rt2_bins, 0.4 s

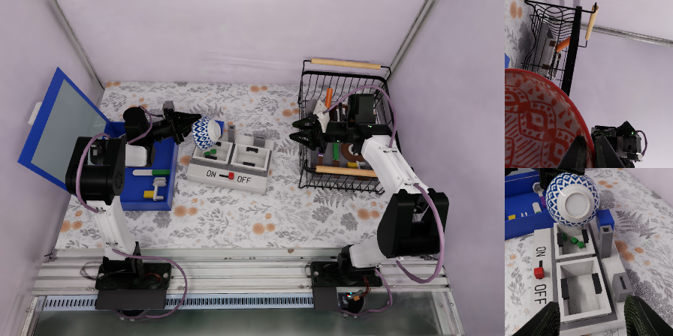R 349 -151 248, 33 85 -42, 93 -37 -1, 37. L 440 142 190, 43 -90 0, 17 8 98, 6. Camera -165 8 937, 50 -4 -87, -2 -100 4

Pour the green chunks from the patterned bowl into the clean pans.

0 128 128 128 128 128 128 152 129 132 121 121 134 128 255
